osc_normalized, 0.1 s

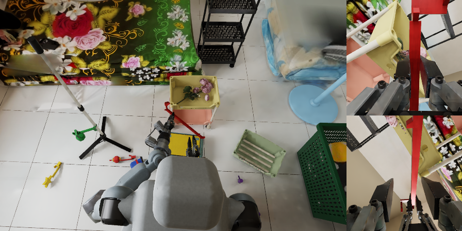R 406 -65 377, 99 11 3, -3 50 -87, 37. L 531 51 421, 97 -21 -15, 3 -50 87, 12. Camera -48 40 1535, 45 1 -89, 6 -100 2

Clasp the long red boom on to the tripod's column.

[0.000, 0.000, 0.000, 0.000, 0.000, 0.000, 0.27, -0.001, 0.078, 0.008, -0.078, -0.002, 0.036, 1.00]
